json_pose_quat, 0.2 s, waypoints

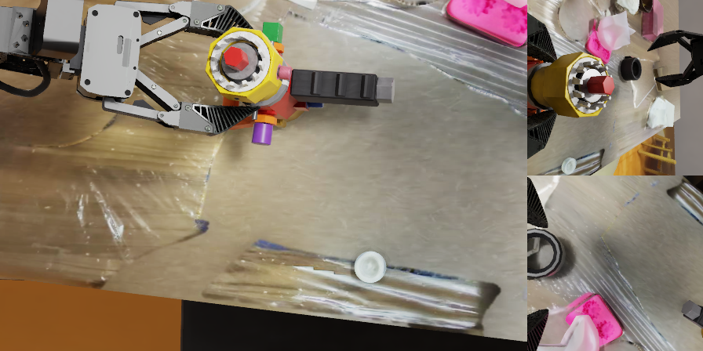R 340 -313 92, -13 21 -97, 86 50 -1, 89. L 306 2 108, -7 -86 -51, -100 8 -1, 57. Camera 146 -210 901, 8 25 -96, 2 -97 -25
{"right": {"position": [0.340, -0.313, 0.092], "rotation": [0.110, -0.495, -0.860, -0.058], "gripper": 0.089}, "left": {"position": [0.306, 0.002, 0.108], "rotation": [0.363, 0.587, -0.639, 0.339], "gripper": 0.057}}

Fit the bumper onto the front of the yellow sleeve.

{"right": {"position": [0.339, -0.331, 0.078], "rotation": [0.112, -0.476, -0.871, -0.055]}, "left": {"position": [0.307, 0.004, 0.106], "rotation": [0.361, 0.588, -0.640, 0.338], "gripper": 0.016}}
